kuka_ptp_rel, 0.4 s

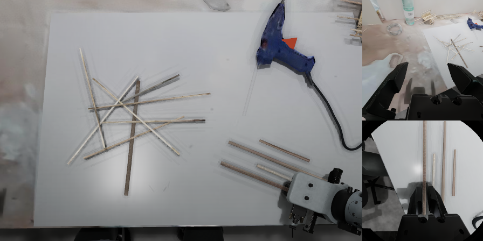R joints -51 -102 102 -6 38 -26 25, 137 -260 13, 17 44 -88, 94 -33 1, 8. L joints 16 39 75 -50 -15 79 -84, 151 283 156, 74 -31 -59, -33 -94 8, 82. Camera 155 -8 688, 15 -7 -99, 3 -100 8

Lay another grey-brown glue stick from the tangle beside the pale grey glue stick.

R: PTP_REL {A1 -0.02, A2 0.16, A3 0.00, A4 0.46, A5 0.12, A6 -0.44, A7 0.44}
R: GRIP(20.8)
